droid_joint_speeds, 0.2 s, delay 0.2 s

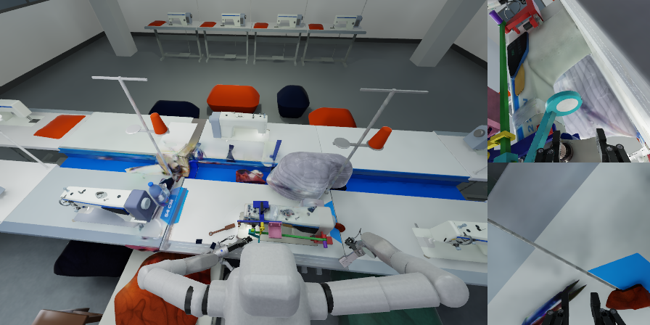R joints -10 113 -44 -102 -20 -11 12, 274 -550 52, 30 -6 -95, 78 58 21, 25. L joints -31 60 93 -99 73 18 40, 305 48 71, 41 -91 0, 46 20 -87, 40. Camera -42 72 1210, 64 0 -77, -1 -100 -1

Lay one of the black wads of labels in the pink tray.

[-0.55, -0.19, 0.84, 0.58, 0.75, -0.01, 0.85, 0.64, 0.00, 0.00, 0.00, 0.00, 0.00, 0.00, 0.00, 0.42]
